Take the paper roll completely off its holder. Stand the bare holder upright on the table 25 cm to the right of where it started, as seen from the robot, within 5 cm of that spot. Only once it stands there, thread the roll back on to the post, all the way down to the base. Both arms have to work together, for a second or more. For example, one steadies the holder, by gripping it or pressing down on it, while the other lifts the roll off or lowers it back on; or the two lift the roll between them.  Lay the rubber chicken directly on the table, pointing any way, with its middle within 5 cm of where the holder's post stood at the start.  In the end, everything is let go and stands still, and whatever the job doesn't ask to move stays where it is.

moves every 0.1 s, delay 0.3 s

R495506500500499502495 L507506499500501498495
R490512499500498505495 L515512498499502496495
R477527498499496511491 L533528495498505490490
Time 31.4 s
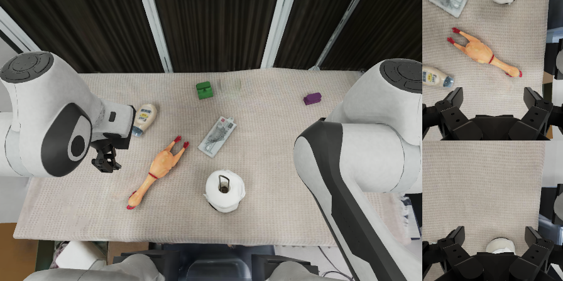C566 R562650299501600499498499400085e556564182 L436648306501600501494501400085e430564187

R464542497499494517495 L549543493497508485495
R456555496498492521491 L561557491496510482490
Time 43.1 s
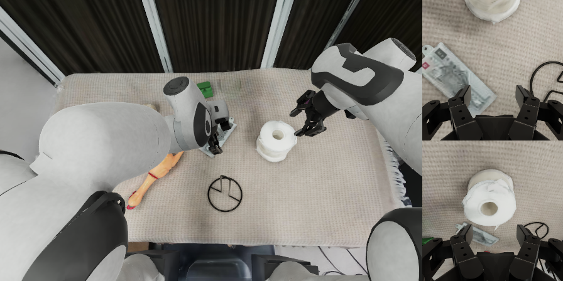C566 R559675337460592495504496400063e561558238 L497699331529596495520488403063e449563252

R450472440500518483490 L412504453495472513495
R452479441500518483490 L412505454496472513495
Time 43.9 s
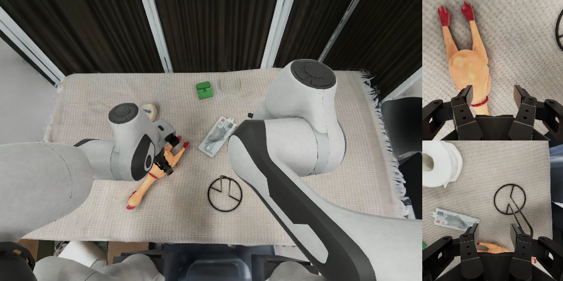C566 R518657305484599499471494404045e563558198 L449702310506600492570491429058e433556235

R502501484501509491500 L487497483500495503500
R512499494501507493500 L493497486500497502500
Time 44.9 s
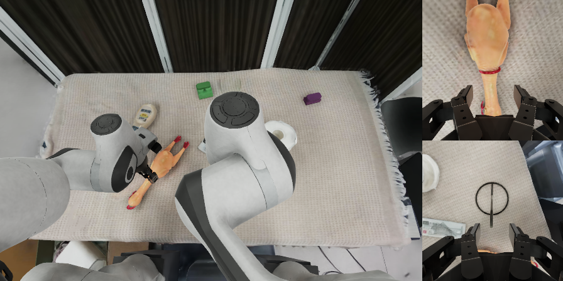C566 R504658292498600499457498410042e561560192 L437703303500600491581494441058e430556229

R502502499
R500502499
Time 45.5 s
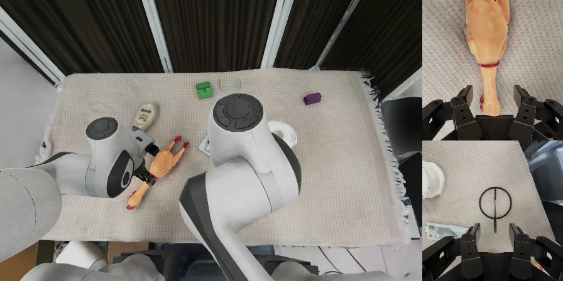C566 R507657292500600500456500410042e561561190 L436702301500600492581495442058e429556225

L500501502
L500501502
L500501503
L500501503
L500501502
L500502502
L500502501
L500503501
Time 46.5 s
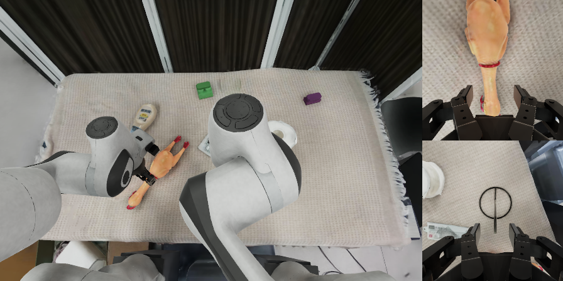C566 R507657292500600500456500410042e561561190 L435702301500600492581495442058e429556225

hold
hold
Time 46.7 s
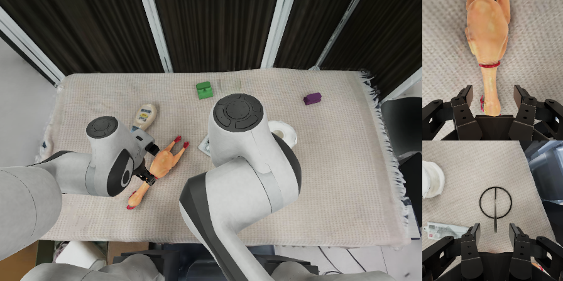C566 R507657292500600500456501410042e561561190 L435702302500600491581495442058e429556226

hold
hold
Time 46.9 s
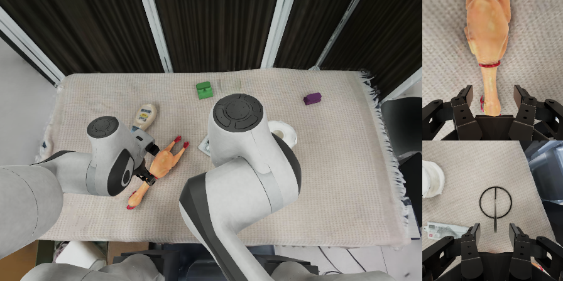C566 R507657292500600501456501410042e561561190 L435702301500600491581495442058e429556227

hold
R500508500 L501506501
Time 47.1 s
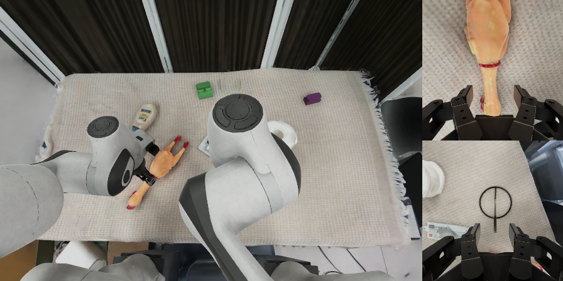C566 R507657292500600501456501410042e561561190 L435702301500600491581495442058e430556227

R500515500 L500513501
R500527499 L500528502
R500538498 L499542503
R499539498 L499548501
R499535498 L499549500
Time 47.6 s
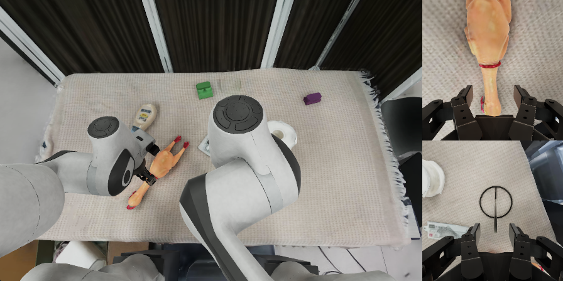C566 R507659292500600501456501410042e561561190 L435703302500600491581495442058e430556229

R498524498 L498539500
R497514499 L498527503
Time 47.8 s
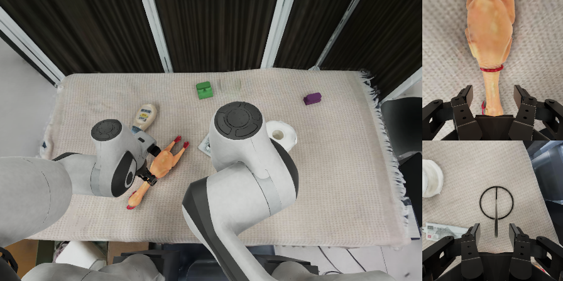C566 R507663292500600502456501410042e561560192 L435708302499600492581496442058e431557234

R497507499 L499514505
R497503499 L500505505
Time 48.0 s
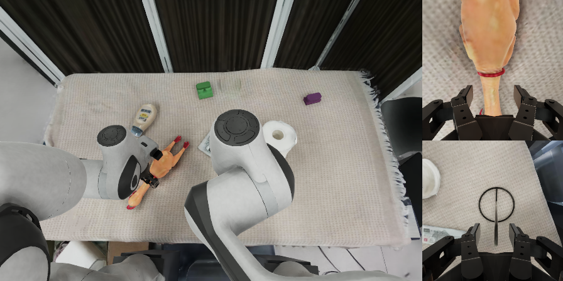C566 R507668292501600501456501410042e560559194 L435715301499600491582495442058e433558243

R497502499499501501460 L501500505502500499460
R498502499499501501460 L501499503502500498460
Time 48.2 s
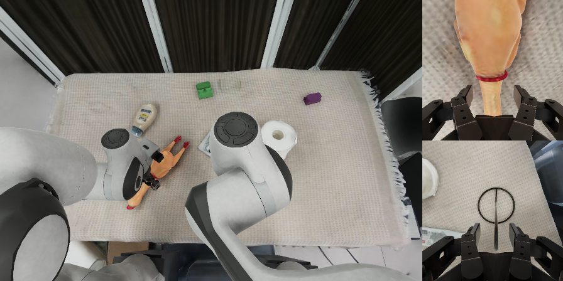C566 R507670292501600501456501410042e559559195 L435720301499599490581495442058e435560249

R498502499499501501460 L501499502502500498460
R498502499499501501476 L500499502502500498460
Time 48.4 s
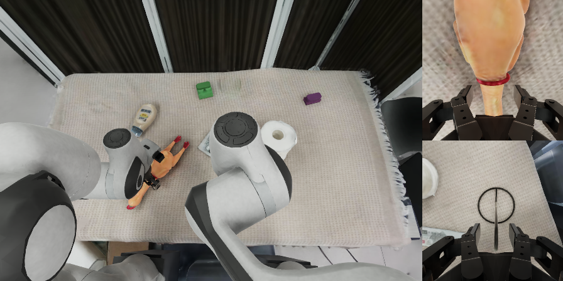C566 R507670292501600501456501410041e559559196 L435721302498599489581495442058e435561251

R498502499499501501491 L500499501501500499470
R498502499499501501494 L500499501501500500475
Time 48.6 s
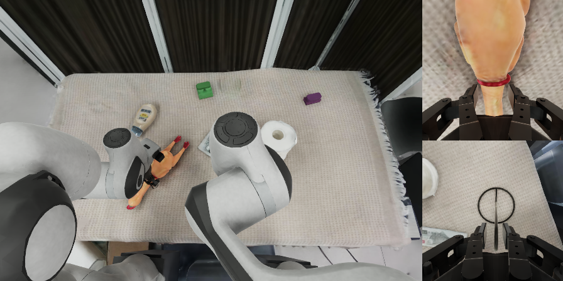C566 R507670292501600501456501410017e559559196 L435721302499599490582495442036e435561251

R498502499499501501494 L500499500501500500475
R499502499500500500494 L500499500501500500475
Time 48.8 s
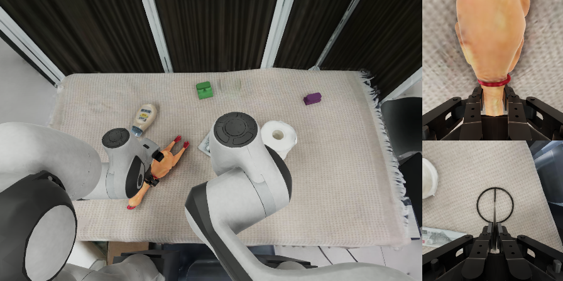C566 R507670292501600501456501410006e559559196 L435720302500600490581495442025e435561251

R499502500
R500502500 L500500498
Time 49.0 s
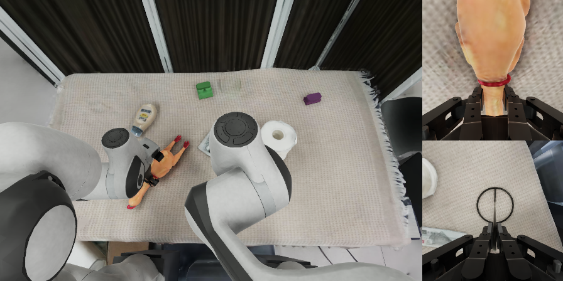C566 R507670292500600500456501410006e559559196 L435720303500600491581495442025e435561251

R500502500 L500500497
R500502500 L500500497
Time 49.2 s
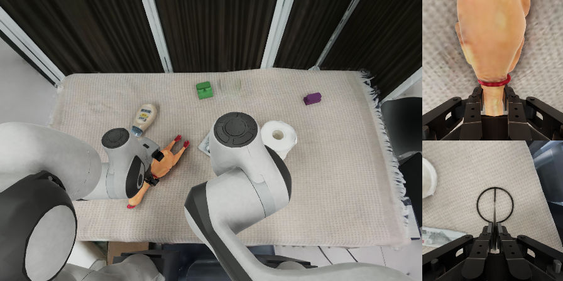C566 R507670292500600500456501410006e559559196 L435720303500600491581495442025e435561251

R500502500 L500500497
R500502500 L499500498
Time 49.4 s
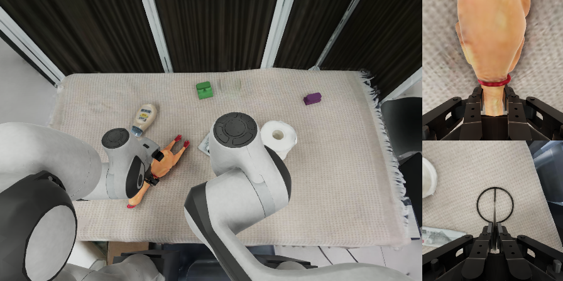C566 R507670292500600501456501410006e559559196 L435720303500600492581495442025e435561251

R500502500 L499499498
R500502500
